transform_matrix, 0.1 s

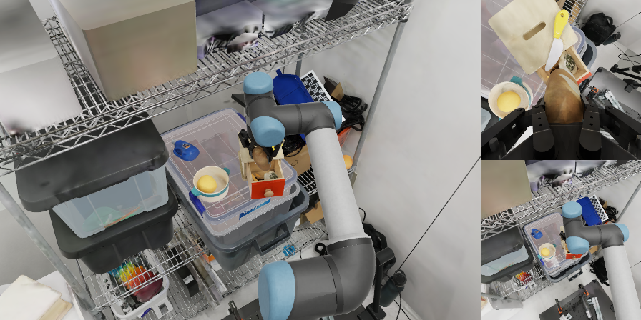R 555 -82 465, 1 -9 -100, -81 -58 5, 45. Camera -99 352 1318, 58 -32 -74, -48 -88 1
matrix: 0.580 -0.814 0.005 0.555 -0.811 -0.579 -0.087 -0.082 0.074 0.046 -0.996 0.465; gripper: 0.045

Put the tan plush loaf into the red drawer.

matrix: 0.538 -0.839 -0.082 0.549 -0.843 -0.537 -0.032 -0.092 -0.018 0.086 -0.996 0.468; gripper: 0.005
